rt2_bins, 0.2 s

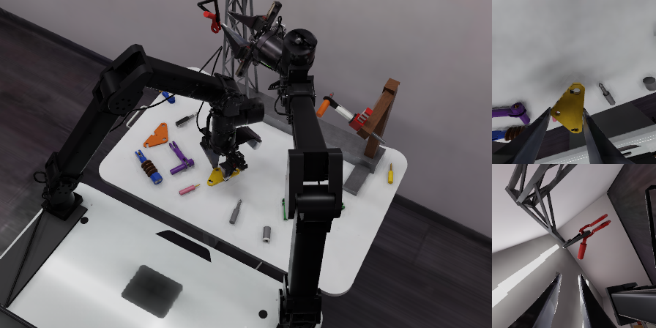R 377 63 454, 19 97 13, -55 22 -81, 26. L 275 37 58, -23 -5 -97, -41 -90 15, 48. Camera -399 -397 1233, 51 27 -82, 48 -88 0

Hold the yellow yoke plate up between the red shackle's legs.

0 119 128 120 118 100 133 175 121 129 130 132 141 155 240
